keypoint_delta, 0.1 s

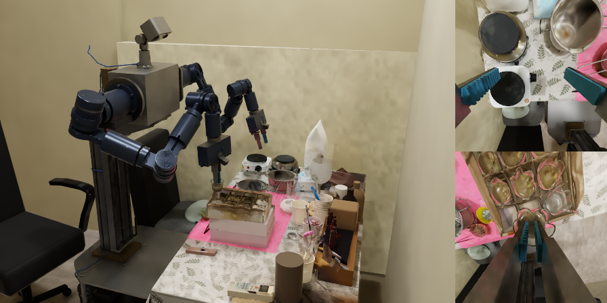R -40 684 1552, 6 100 -3, -53 0 -85, 9. L 178 726 2107, 28 95 -10, -35 0 -94, 91. Camera 900, 0 34 94, 100 0 0

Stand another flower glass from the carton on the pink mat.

R456497514512501542492501462 L499502499501500504498500495
